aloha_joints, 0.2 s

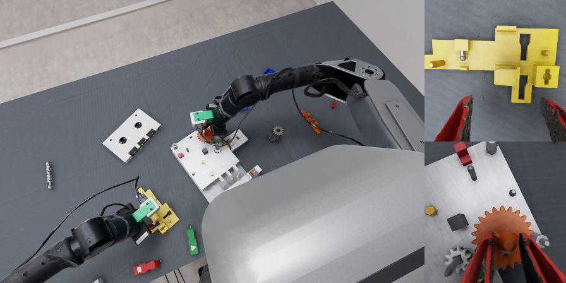R joints 29 152 -73 -17 -59 2, 457 -28 119, 14 46 -88, 98 -20 5, 19. L joints -14 112 -37 30 68 -6, 271 263 70, 9 -24 -97, -95 -32 -1, 53. Camera 169 76 773, 34 -15 -93, -40 -91 0
[-0.245, 1.952, -0.650, 0.531, 1.181, -0.110, 0.54, 0.511, 2.659, -1.274, -0.297, -1.038, 0.043, 0.19]

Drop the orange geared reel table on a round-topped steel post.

[-0.245, 1.952, -0.650, 0.531, 1.181, -0.110, 0.55, 0.486, 2.667, -1.290, -0.314, -1.037, 0.039, 0.00]
